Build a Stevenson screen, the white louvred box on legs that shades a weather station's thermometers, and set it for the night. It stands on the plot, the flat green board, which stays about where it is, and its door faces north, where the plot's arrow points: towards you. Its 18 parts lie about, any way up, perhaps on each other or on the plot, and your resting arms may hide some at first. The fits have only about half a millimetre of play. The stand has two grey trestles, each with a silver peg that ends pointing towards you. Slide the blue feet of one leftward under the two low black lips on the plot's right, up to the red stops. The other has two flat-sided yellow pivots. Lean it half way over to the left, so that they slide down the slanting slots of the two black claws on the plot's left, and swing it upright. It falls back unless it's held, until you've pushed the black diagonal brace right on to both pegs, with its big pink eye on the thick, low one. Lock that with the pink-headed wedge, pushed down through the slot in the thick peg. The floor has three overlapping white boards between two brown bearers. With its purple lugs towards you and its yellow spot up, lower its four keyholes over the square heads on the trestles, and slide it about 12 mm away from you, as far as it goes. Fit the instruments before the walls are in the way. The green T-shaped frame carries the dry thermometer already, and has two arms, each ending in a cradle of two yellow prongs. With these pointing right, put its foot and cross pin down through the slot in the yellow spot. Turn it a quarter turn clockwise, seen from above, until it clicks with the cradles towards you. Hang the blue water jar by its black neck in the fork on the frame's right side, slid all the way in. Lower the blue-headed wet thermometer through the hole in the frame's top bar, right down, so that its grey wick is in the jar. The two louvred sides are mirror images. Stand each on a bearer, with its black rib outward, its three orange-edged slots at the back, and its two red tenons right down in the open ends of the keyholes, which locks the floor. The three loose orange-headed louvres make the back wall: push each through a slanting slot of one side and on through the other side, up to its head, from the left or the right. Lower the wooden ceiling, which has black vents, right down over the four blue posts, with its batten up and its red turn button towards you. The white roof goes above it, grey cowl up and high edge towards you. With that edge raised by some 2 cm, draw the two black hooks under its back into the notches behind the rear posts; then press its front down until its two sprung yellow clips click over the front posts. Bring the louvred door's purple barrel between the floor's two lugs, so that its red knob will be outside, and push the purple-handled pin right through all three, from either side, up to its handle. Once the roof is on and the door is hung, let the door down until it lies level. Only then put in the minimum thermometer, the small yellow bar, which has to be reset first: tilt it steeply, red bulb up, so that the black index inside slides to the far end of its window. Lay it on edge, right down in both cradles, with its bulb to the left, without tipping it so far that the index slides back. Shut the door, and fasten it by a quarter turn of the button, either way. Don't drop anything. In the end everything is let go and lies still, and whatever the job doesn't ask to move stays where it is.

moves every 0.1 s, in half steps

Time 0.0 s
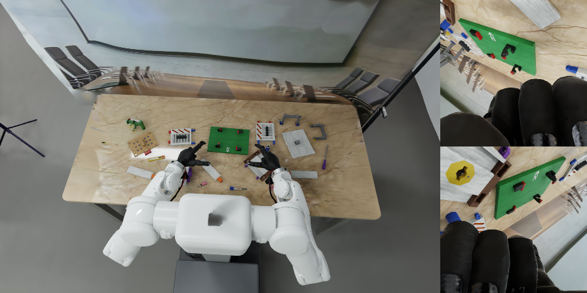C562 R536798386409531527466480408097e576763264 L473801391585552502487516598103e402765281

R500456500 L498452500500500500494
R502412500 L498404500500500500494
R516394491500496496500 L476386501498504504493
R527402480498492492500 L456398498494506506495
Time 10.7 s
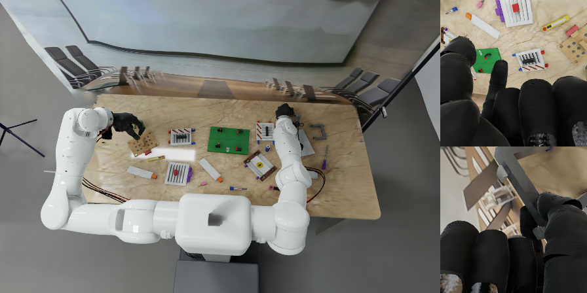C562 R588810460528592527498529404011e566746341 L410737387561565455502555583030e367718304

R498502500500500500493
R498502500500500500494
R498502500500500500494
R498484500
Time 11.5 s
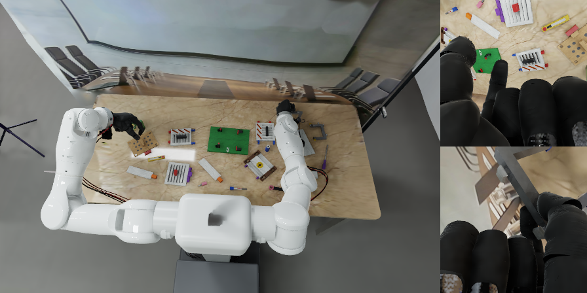C562 R587802461529592527498529404011e571747338 L410737387561565455502555583030e367718304

R500494498
R500506496
R502506496
R502506496
R502506498
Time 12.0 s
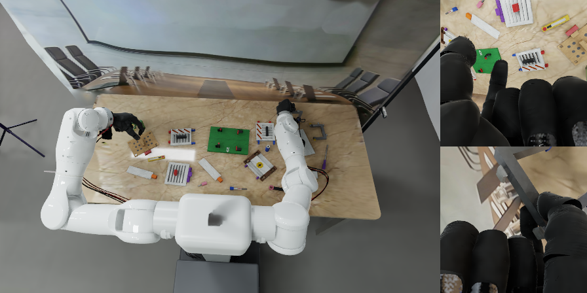C562 R587801460529592527498529404011e572747337 L410737387561565455502555583030e367718304

R500504498
hold
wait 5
R487496491500490500494 L525512511496496494500
R475490481500482500494 L549524521493490488500
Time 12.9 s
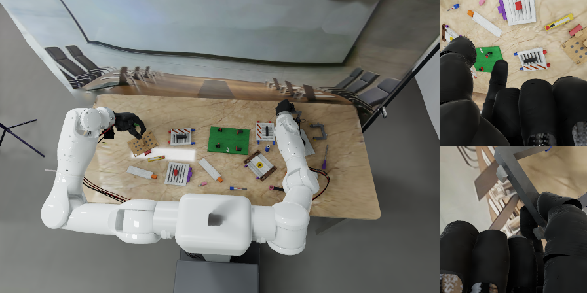C562 R586800459527592528502529404011e573748336 L413738389564563455502557582030e367718305

R473486477500478500494 L561532523493488488500
R479492487500486500494 L543520514498494492500
R479490487500484500494 L545518514497496490500
R469490480500478500494 L553524523495490488500
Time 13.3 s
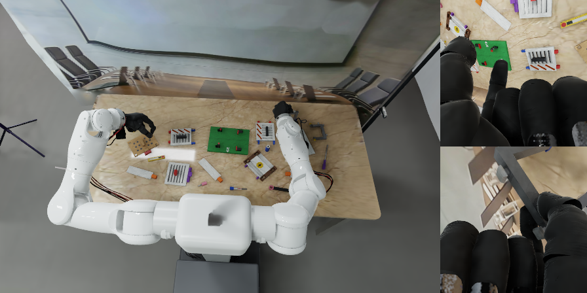C562 R581798456523592531514528405011e579749330 L423743393571557458500559581030e369722308

R469488476500476498494 L567532522493490486500
R477494483500484498494 L545518514495494490500
R477496485500484500494 L545518514495494490500
R471498482498480500494 L553524523495490488500
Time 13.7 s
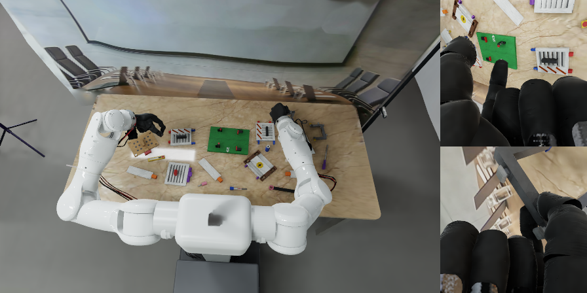C562 R575796452519592534527528408011e584749326 L433747397577550462499562579030e372729312

R469496478498478498494 L567532522493490486500
R479498487500486500494 L545518516495494490500
R483500487500486500494 L545518514497494490500
R477500483500482500494 L553524523495490488500
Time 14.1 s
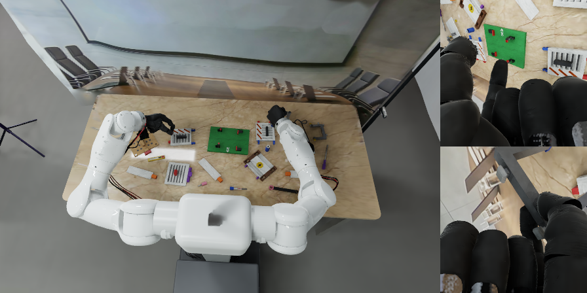C562 R570795449514592535538528412011e587748323 L442752401583543466498564577030e376735315

R475500481500482498494 L567532520493490486500
R483502487500488498494 L545520516495494490500
R483502487500486498494 L543520516495494490500
R477502483500482498494 L553524523493488488500
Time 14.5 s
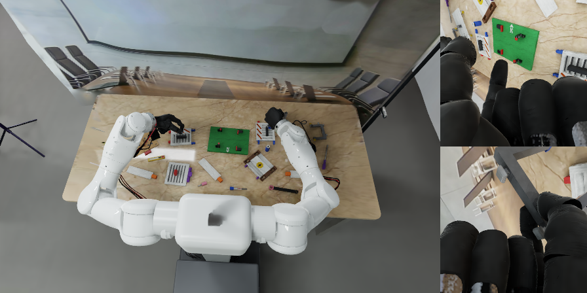C562 R566795446511592537548528417011e589748322 L452757405588536470498567574030e381741319

R471502480498480500494 L567532522493490486500
R481502485498486500494 L545520514495494490500
R483502487500486498494 L543520516495492490500
R475502481500480498494 L553526523493488488500
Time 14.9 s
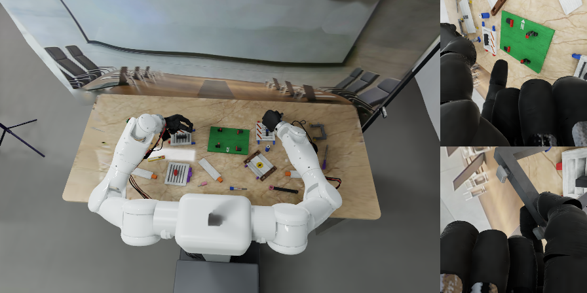C562 R561795443506593537557527423011e591747321 L462761409593528476498569572030e388747322

R469502478500478498494 L567534520491490486500
R483500487500486498494 L545522512495494490500
R481500487500486500494 L543522514495494490500
R475500483500482500494 L553528523493490488500
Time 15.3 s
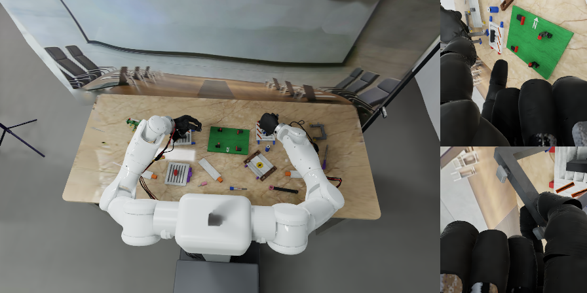C562 R556796439502593538566527430011e592746320 L472766413596521481499571570030e396753324

R471500482500478498494 L567534522491488486500
R481498489500486498494 L545522512493492490500
R483496491500486498494 L545522512493494490500
R477498485500482500494 L553528523493490488500
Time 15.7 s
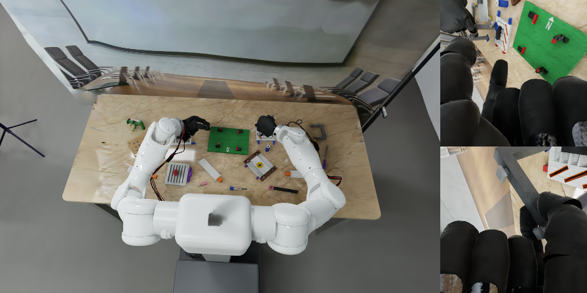C562 R551795436497593537575527439011e593745320 L482770417598513487499574567030e404758325

R473498483500480500494 L567534522491488484500
R485500489500486498494 L545522512493492490500
R487500491500488498494 L545524512493494490500
R481500487500484498494 L553528521495490488500
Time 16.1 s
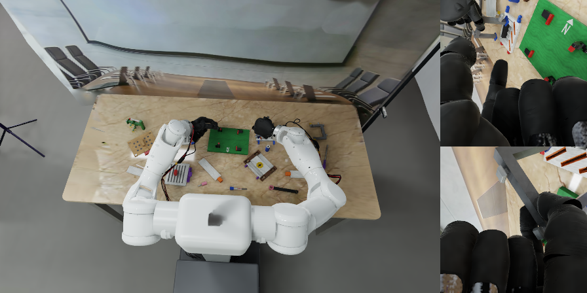C562 R547795434494593537580526447011e593744321 L490775421600506492500576565030e413762326

R477500483500482498494 L567532522493488486500
R487500491500488500494 L547522511493494490500
R485502489500486500494 L545522512493494490500
R477502485500482498494 L553526521493490488500
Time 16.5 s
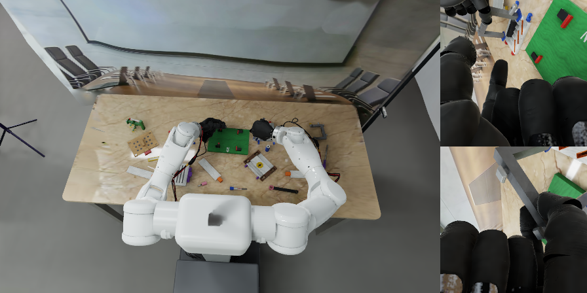C562 R542796430490593535587526457011e593743322 L502780425600498500502579562030e424765327

R469502482500478498494 L569528522493488484500
R479500489500486500494 L545518514495492490500
R471502484500480500494 L520506503
R459506474500470498494
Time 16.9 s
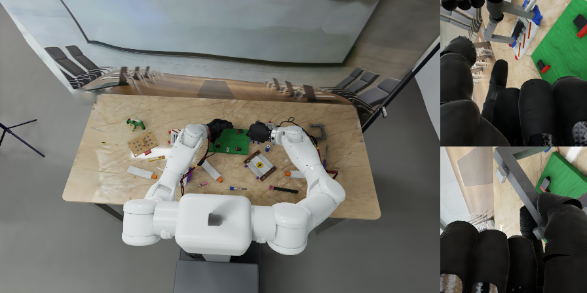C562 R536796426485593533592525471011e592742324 L509783427600493504504580560030e432766327

R467504482500478498494
R475506487500482500494
R475508485500480500494
R475508487500484500494
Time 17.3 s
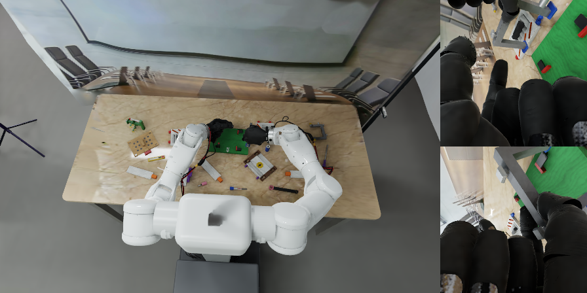C562 R530798422480593530595525485011e590742327 L509783428600492504504580560030e432766327

R486510495500492500494
R492516498500496498494
R492516498500496498494
R492512498
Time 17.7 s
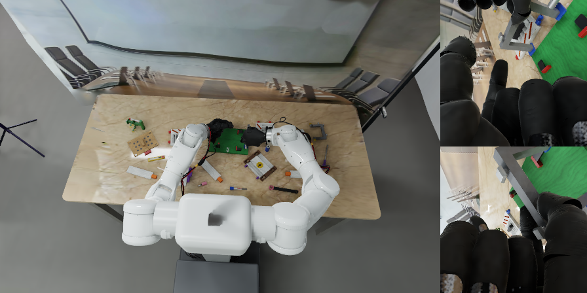C562 R528801421480593529596525488011e588742328 L509783428600492504504580560030e432766327

R494512498502496500494
R494512498
R494514498
R496510498
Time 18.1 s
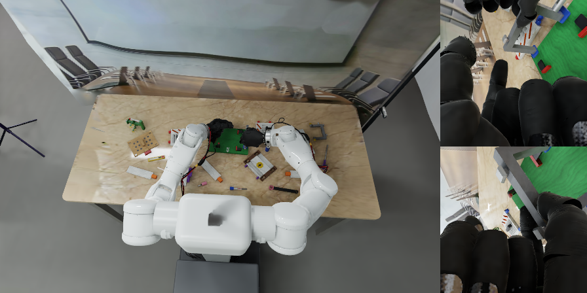C562 R527803422479593530596525489011e587743329 L509783428600492504504580560030e432766327

R498506496
R500504498
hold
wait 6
R498504500
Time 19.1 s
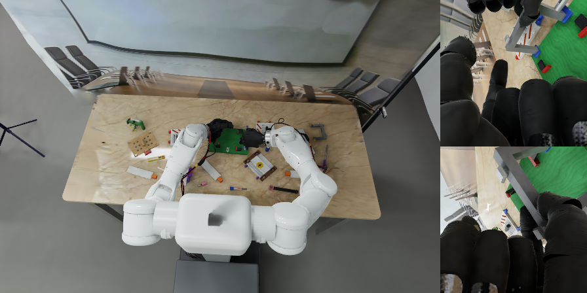C562 R527804421479593530596525489011e587743329 L509783428600492504504580560030e432766327

R496510502
R494510502498500498494
R496510502
R496510506
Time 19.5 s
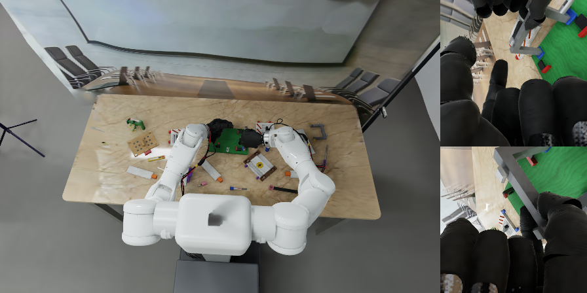C562 R526806421480594529596524489011e585744330 L509783428600492504504580560030e432766327

R498510506
R492504504
R488498503
R490498503
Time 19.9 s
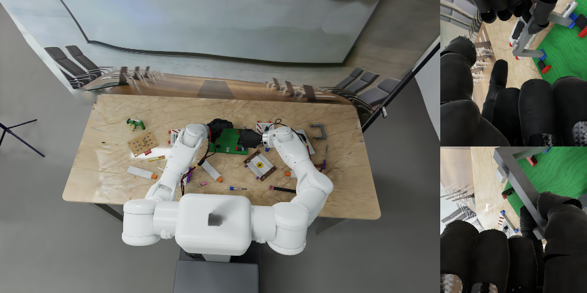C562 R524807422480594529596524489011e584744331 L509783428600492504504580560030e432766327

R492498502
R492500502
R490498503
R486498503
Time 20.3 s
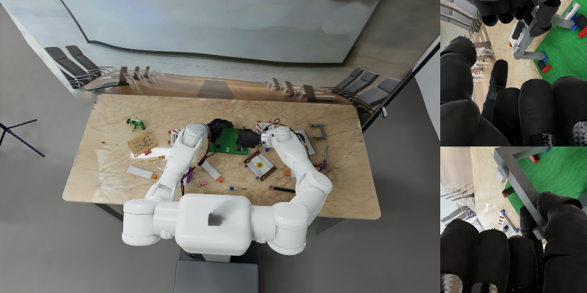C562 R523807422480594529596524489011e583744331 L509783428600492504504580560030e432766327

R488498503
R488498503
R488498503
R488498503
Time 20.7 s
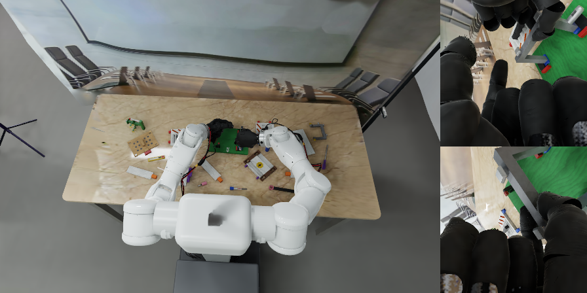C562 R520807423480594529596524489011e582745332 L509783428600492504504580560030e432766327

R490498503
R492498502
R494498502
R496498500
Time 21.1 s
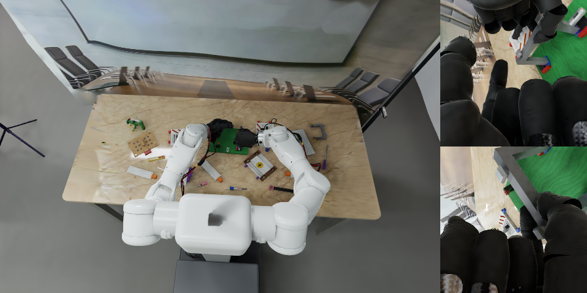C562 R519807423480594529596524489011e582745332 L509783428600492504504580560030e432766327

R496498500
hold
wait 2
R500496504500500500514
R500492506500500500506
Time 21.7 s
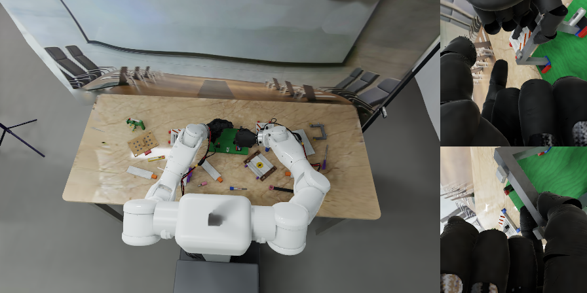C562 R519807423480594529597524489012e582745332 L509783428600492504504580560030e432766327

R502490508500500500512
R506492508500500500510
R506496506500500500505
R504500502
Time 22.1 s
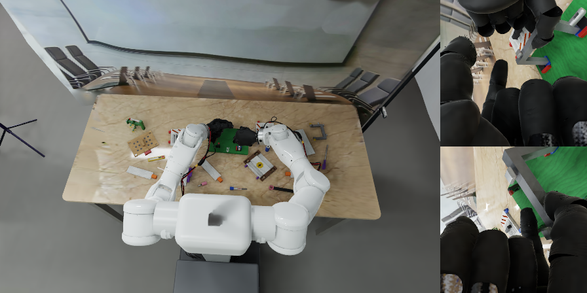C562 R519805424480594529596524489020e582744333 L509783428600492504504580560030e431766327

hold
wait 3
R510472491 L475496485509506510500
R517444483498502500500 L450492471519512519500
R515452489 L455494476517508515500
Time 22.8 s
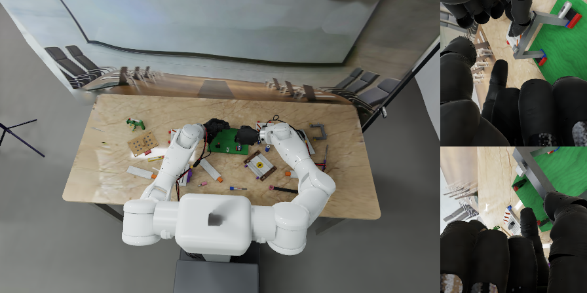C562 R521799422480594528596524489020e586743330 L503782425600499500500575566030e425766325

R524480493498512504505 L454496472517508517500
R540494494494522506505 L448492463521514521500
R536500494494516502500 L459494474515510515500
R536504496494520504505 L457496474515510517500
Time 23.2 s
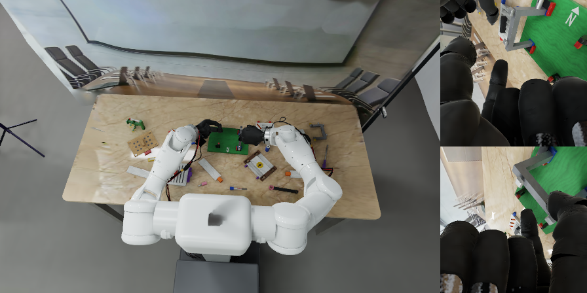C562 R527797421481594528594526477025e591743325 L495780420599511494497567575030e415765322

R544508498492528508505 L448492463521514521500
R540512496492520506500 L457496474515508515500
R538510498494522506505 L458498472513508515500
R548510499492530508505 L448492465521512521500
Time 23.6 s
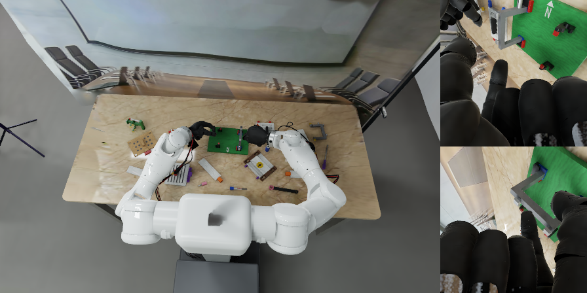C562 R534798422480594527588530462030e593744320 L487779415597522490495558581030e407763318

R540510496494520504500 L457494474515510517500
R538508496494520506506 L456494472515510517500
R546508499492530508505 L446490465521512521500
R540510498494522504500 L457494474515508515500
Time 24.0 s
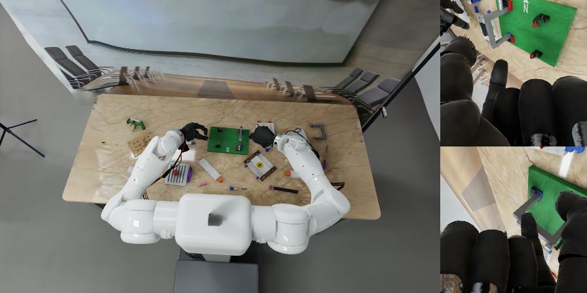C562 R543800421480595526577531444036e596745314 L477777410592537487495545589030e396759313

R536508496494520506505 L457496474515508515500
R548508499492528508505 L446492465519512521500
R540510498494520504500 L457494474513508517500
R538510496494520506506 L457494474515510517500
